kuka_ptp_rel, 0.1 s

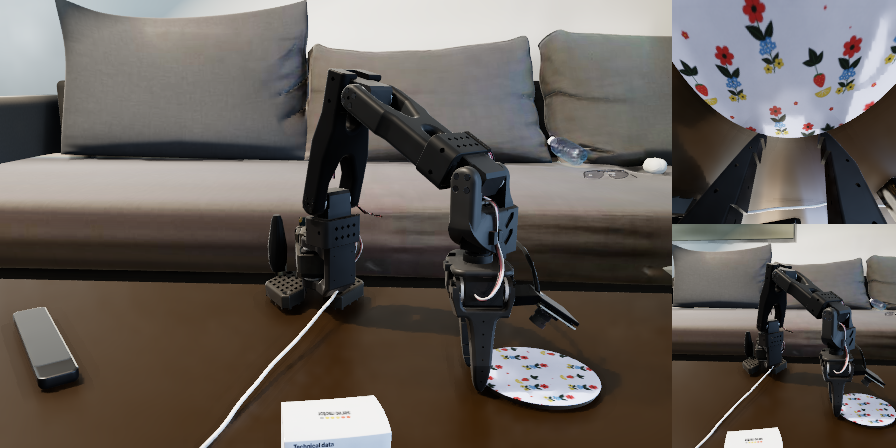R joints -45 14 16 60 -43, 155 145 13, 2 1 -100, 100 -1 2, 34. Camera 594 41 240, -97 -3 -24, -3 100 0

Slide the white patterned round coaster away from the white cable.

PTP_REL {A1 -1.63, A2 3.33, A3 -5.12, A4 1.80, A5 -1.59}
GRIP(32.6)
